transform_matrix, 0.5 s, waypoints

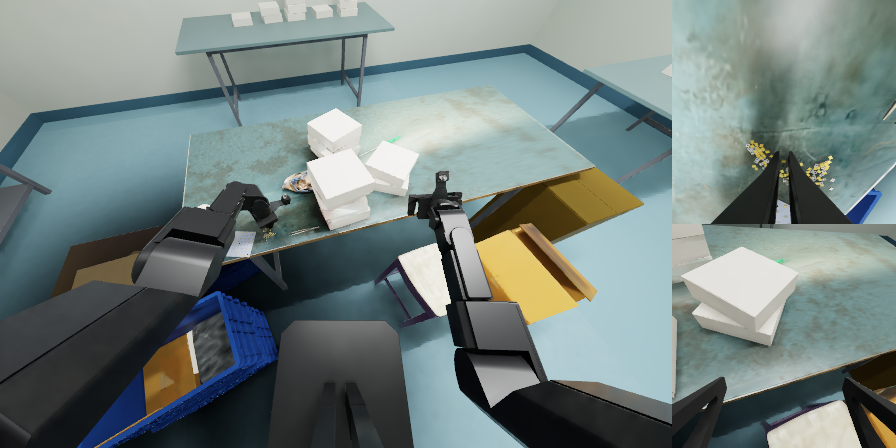R 612 -272 159, 85 -10 -52, -3 -99 13, 99. L 590 273 12, 0 0 -100, -82 -58 0, 8. Base. Camera 217 23 672, 50 0 -87, 0 -100 0
right matrix: 0.533 -0.030 0.846 0.612 0.098 -0.991 -0.096 -0.272 0.841 0.134 -0.525 0.159; gripper: 0.099
left matrix: 0.576 -0.817 -0.003 0.590 -0.817 -0.576 0.000 0.273 -0.001 0.002 -1.000 0.012; gripper: 0.008
base: 0.000 0.000 0.000

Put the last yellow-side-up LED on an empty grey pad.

right matrix: 0.534 -0.029 0.845 0.612 0.098 -0.991 -0.096 -0.272 0.840 0.134 -0.526 0.159
left matrix: 0.576 -0.817 0.010 0.594 -0.817 -0.576 0.002 0.272 0.004 -0.009 -1.000 0.015; gripper: 0.000
